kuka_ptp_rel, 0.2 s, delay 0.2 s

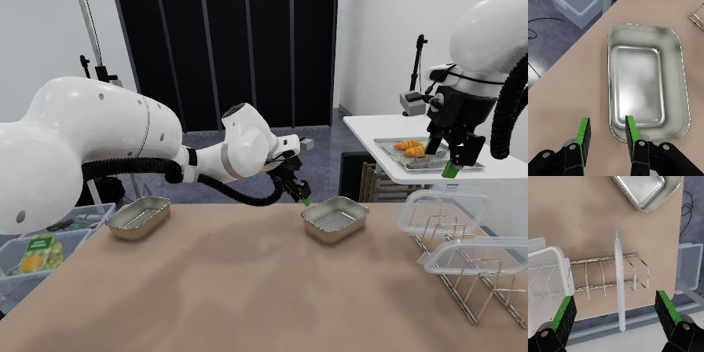R joints 25 -17 -23 -124 -2 120 -82, 523 -401 255, 20 9 -98, 98 -7 19, 90. L joints -30 41 -8 -77 -21 145 32, 670 -113 92, 20 -47 -86, -79 -60 15, 45. Camera -35 -45 502, 91 6 -42, 4 -100 -6

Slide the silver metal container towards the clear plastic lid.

R: PTP_REL {A1 -0.01, A2 0.21, A3 -0.03, A4 0.31, A5 -0.01, A6 -0.29, A7 -0.06}
L: PTP_REL {A1 -0.01, A2 0.09, A3 0.00, A4 0.06, A5 0.03, A6 0.07, A7 -0.01}
L: GRIP(45.4)
